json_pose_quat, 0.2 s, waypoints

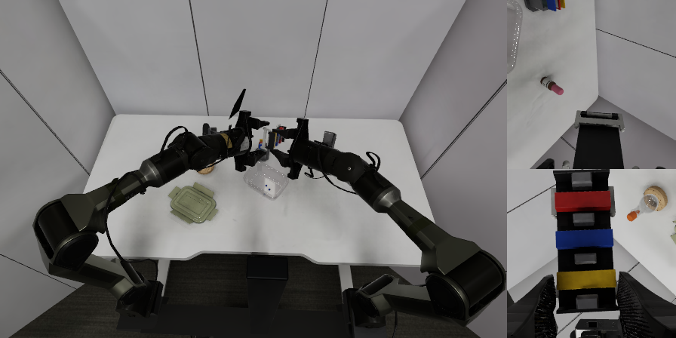R 316 -50 327, 63 67 -39, -60 9 -80, 43. L 328 -9 325, 61 -62 -50, 59 -6 81, 66. Camera -162 -14 910, 56 3 -83, 5 -100 0
{"right": {"position": [0.316, -0.050, 0.327], "rotation": [0.547, -0.671, 0.496, -0.063], "gripper": 0.043}, "left": {"position": [0.328, -0.009, 0.325], "rotation": [0.493, 0.722, 0.476, 0.099], "gripper": 0.066}}

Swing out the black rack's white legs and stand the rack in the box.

{"right": {"gripper": 0.031}, "left": {"position": [0.340, -0.021, 0.312], "rotation": [0.512, 0.730, 0.448, 0.065]}}
